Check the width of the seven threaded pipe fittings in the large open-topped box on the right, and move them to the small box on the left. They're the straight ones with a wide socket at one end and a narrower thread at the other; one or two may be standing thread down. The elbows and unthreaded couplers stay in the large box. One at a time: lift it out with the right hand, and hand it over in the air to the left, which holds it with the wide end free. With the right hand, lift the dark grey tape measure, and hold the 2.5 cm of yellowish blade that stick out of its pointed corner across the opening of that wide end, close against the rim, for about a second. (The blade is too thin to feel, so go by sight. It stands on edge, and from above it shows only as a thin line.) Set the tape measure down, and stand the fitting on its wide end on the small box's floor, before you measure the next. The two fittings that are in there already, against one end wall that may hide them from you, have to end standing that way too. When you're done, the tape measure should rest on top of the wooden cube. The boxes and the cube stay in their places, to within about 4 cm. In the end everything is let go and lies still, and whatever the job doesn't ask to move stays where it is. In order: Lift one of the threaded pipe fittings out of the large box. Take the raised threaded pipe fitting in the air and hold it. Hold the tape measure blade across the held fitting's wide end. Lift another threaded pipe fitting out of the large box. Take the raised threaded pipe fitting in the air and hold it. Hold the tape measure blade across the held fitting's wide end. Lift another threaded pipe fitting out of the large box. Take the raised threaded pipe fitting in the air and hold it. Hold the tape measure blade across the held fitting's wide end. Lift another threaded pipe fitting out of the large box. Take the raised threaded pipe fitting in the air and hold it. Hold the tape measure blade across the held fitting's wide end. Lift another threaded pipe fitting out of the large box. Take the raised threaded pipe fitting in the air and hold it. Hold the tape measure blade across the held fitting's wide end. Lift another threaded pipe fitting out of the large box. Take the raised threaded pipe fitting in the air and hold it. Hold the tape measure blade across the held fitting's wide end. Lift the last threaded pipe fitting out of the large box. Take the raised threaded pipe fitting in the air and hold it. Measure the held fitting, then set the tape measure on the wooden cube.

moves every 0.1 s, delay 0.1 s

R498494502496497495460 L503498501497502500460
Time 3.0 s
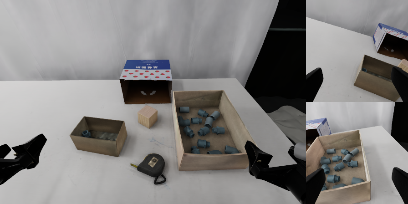C539 R565576302504529596599513491100 L419573306504525597596471503100

R496489503492495490460 L506496502493503501460
R491478511485488481460 L512492505486507501460
R488470517481483473470 L517488508481509502468
R486469529478478469483 L521487513477512503482
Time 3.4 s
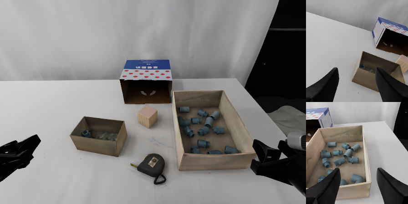C539 R563572303501541591600501499048 L422572307508534594596471503047

R485473536478475468495 L522489516474512504494
R483483545477470469500 L523494520473513506500
R480490550478468472500 L522498522473512507500
R478502555478466474500 L522503524473511507500
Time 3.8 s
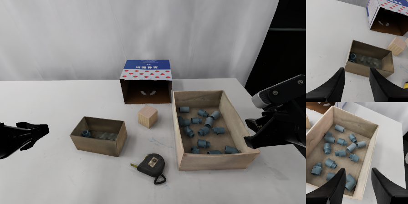C539 R558564315494564576590470532037 L429568312518560578597475497035

R476510558479465476500 L522506526473510508500
R474524559479462478500 L523512527473510509500
R472533559480461481500 L524517528474510510500
R471543554481460484500 L524523528474510511500
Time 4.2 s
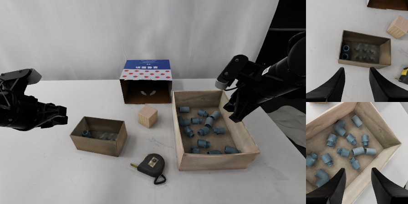C539 R551569335489584552559463572037 L437571321520582553598482492035

R471550550482461487500 L524528527474509512500
R472556542483462490500 L523531524475508512500
R473560535484464492500 L522533522477508512500
R479551524488471495500 L517529515482506510500
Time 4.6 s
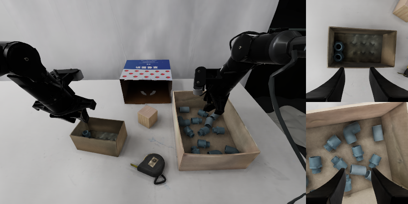C539 R542587353484595527517476596037 L445581331513596525599491486035

R484540516491477497500 L513524510487505509500
R490521507495487499500 L507513504492503506500
R494507503498493500500 L503506502496501503500
R496499501
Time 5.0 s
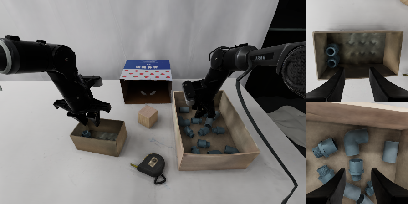C539 R538600358483598514494485599037 L449588334506599511598496482035

R497497501
R497498500
R497499499
R498499499
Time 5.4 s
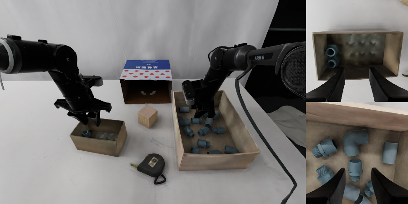C539 R538600358483598514492485599037 L449588334505599510598496482035

hold
hold
hold
hold
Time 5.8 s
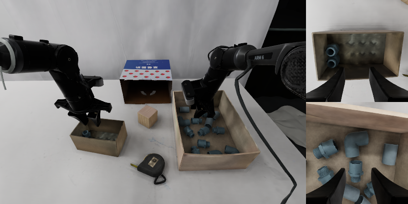C539 R537600358483598513492485599037 L449588334505599510598497482035

R500509500500501500500
R499518500500502500500
R499528501
R498535501500503500500
R499531502
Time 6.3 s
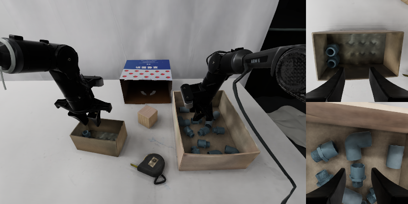C539 R537605358483598512493487599037 L449588334505599510598497482035

R499525502
R500515501
R500508500
R500504500
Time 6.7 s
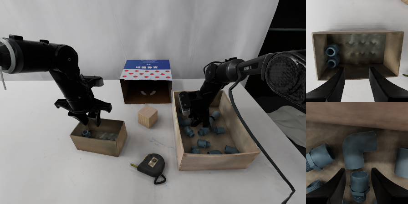C539 R536612358483598512494487599037 L449588334505599510598497482035

R501503500
R501503500
R501503500
R501503499500500500463
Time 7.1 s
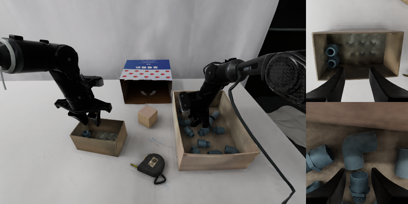C539 R536612358483598512494487599037 L449588334505599510598497482035

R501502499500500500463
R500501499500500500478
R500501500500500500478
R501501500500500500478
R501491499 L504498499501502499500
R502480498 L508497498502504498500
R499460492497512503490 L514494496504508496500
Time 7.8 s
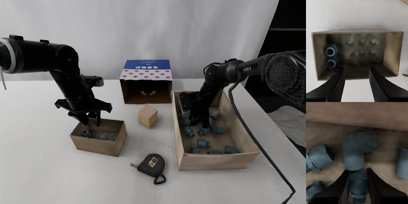C539 R536612358483598513494486599023 L449588334505599510598497481035

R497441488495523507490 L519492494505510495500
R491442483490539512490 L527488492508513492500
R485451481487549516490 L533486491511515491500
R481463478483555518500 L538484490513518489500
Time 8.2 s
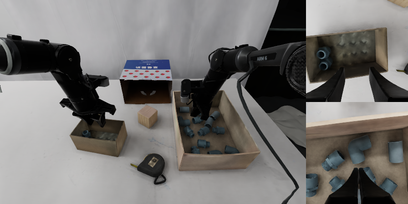C539 R534598354478597512522493597000 L455586332510599513595494470035

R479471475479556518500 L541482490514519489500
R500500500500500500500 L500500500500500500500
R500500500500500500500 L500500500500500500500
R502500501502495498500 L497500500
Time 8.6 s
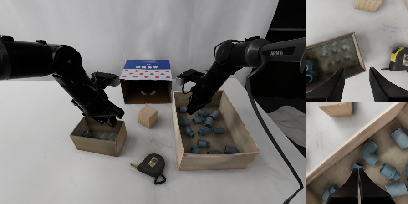C539 R530592349471595510559510580000 L464583330519596519590491457035

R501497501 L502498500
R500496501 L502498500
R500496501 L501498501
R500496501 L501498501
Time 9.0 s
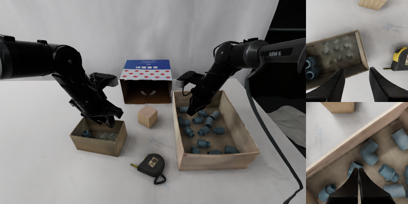C539 R530593349471595510558509581000 L463584330518597519590492458035

R501496501 L501498501
R504498504503492498540
R507500506506483496540
R514504511510466492532
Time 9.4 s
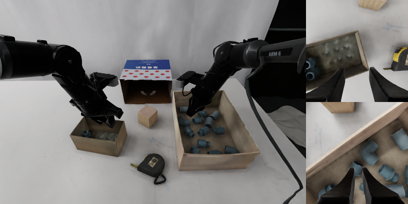C539 R530593349472595510555508583021 L463583330518597519590492457035

R520508515512454489512
R524511516512447488500
R524512515511444487500
R520510511509453490500
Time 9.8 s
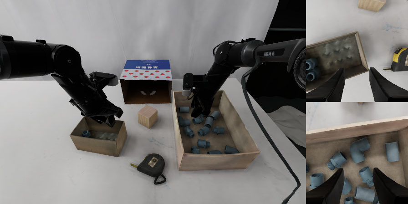C539 R535595355476596511510491599042 L463583330518596520590492457035

R517507508506462492500
R511504504503478495500
R507501502500489497500
R504500500499496499500
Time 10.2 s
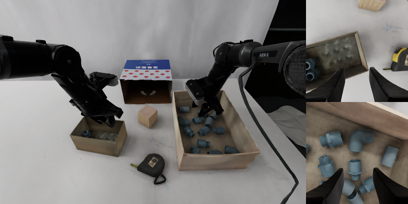C539 R540597358479597510471484594042 L463583330518596520590492457035

R503500499
R503500499
R503500499
R502500499
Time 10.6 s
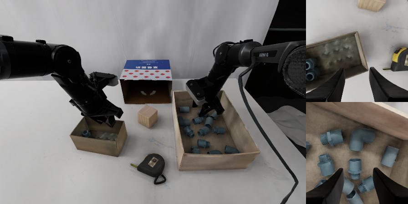C539 R540597358480597510469484594042 L463583330518596520590492457035

hold
hold
hold
hold
